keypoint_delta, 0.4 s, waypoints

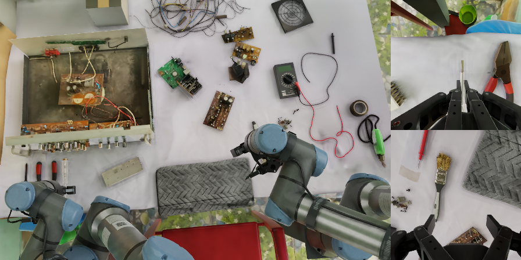R 186 1115 173, -1 100 9, -90 3 -44, 88. L -463 1184 20, 0 100 6, -100 0 -8, 7. Camera 1222, 0 98 20, 100 0 0

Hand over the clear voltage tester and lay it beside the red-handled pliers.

R573567462505503480488497531 L500500500507500501494500500
